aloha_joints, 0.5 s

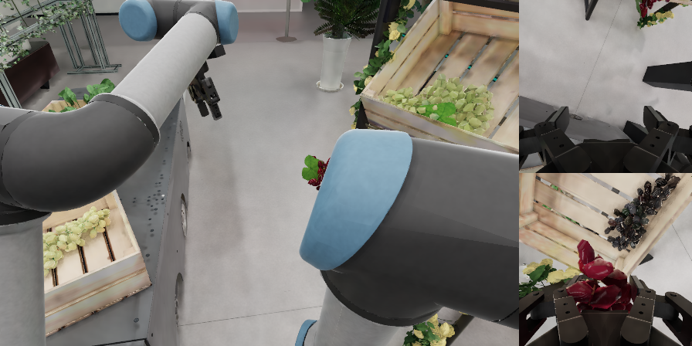R joints -211 -97 139 -172 -93 91, 472 -386 189, 53 -37 -76, -65 39 -65, 55. L joints -202 -63 51 -72 -109 44, 623 51 367, -21 -27 -94, -88 -37 31, 85. Camera -129 31 738, 79 -11 -61, -14 -99 0
[-3.530, -1.099, 0.894, -1.260, -1.905, 0.771, 1.00, -3.675, -1.697, 2.420, -2.997, -1.622, 1.584, 0.64]

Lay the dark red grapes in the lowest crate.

[-3.530, -1.099, 0.894, -1.260, -1.905, 0.771, 1.00, -3.874, -1.839, 2.722, -3.338, -1.773, 1.731, 0.18]
